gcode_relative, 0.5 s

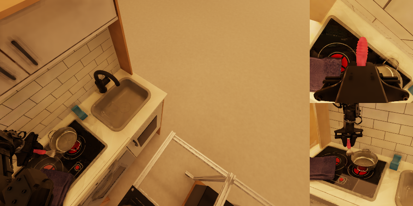R 369 48 68, 10 10 -99, 64 -77 -1, 18. Camera 10 -137 567, 29 -36 -88, -78 -62 0

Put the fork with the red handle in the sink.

G91 G1 X-12.1 Y-70.7 Z-4.1 A-0.1 B0.6 C-14.2 S0.0
